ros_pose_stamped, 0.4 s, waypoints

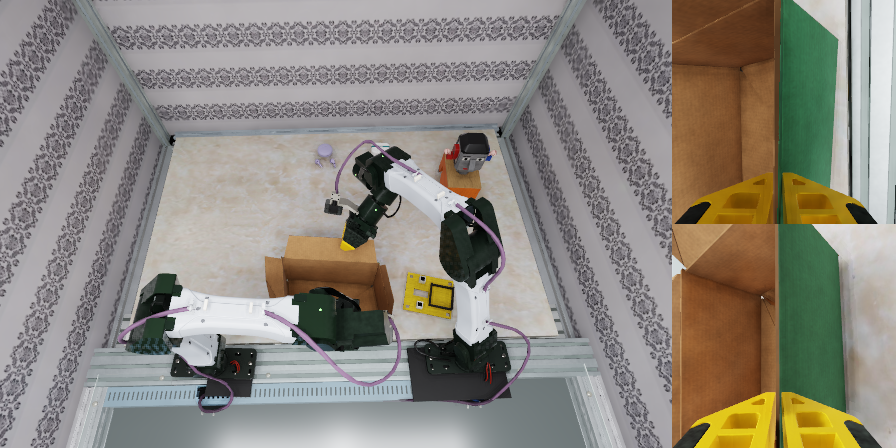R 236 -16 167, -51 58 -63, 76 -4 -65, 3. L 61 -23 163, 37 -24 -90, -91 9 -40, 3. Camera -151 2 956, 49 0 -87, -2 -100 -1
right_pose: {position: {x: 0.2364, y: -0.0163, z: 0.1669}, orientation: {x: -0.722, y: -0.544, z: 0.032, w: 0.426}}
right_gripper: {position: 0.0028}
left_pose: {position: {x: 0.0611, y: -0.0226, z: 0.1629}, orientation: {x: -0.639, y: 0.735, z: -0.218, w: 0.064}}
left_gripper: {position: 0.0025}

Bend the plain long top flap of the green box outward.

right_pose: {position: {x: 0.2293, y: -0.0281, z: 0.1632}, orientation: {x: -0.718, y: -0.556, z: 0.057, w: 0.414}}
right_gripper: {position: 0.0000}
left_pose: {position: {x: 0.0610, y: -0.0216, z: 0.1616}, orientation: {x: -0.655, y: 0.721, z: -0.219, w: 0.048}}
left_gripper: {position: 0.0000}
